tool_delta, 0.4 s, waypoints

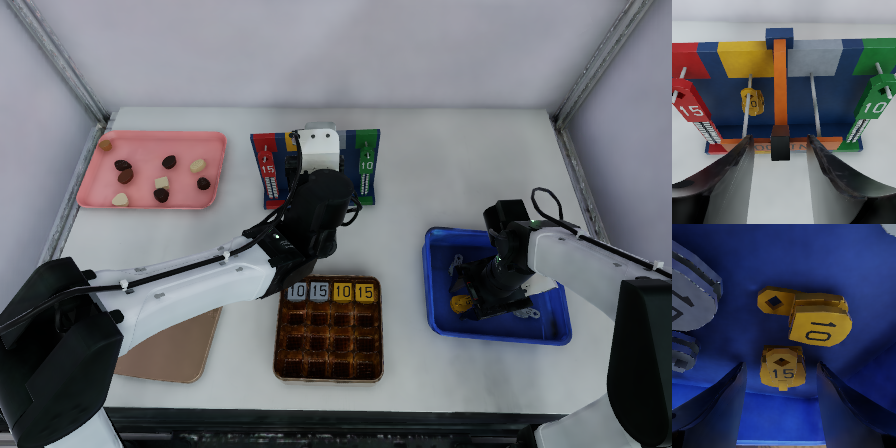R 240 720 238, 0 100 1, 25 1 -97, 46. L -36 548 412, -4 22 97, 100 1 4, 37. Camera 737, 0 87 49, 100 0 0

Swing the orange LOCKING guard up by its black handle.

R500499500500500500499 L503501500500501499499
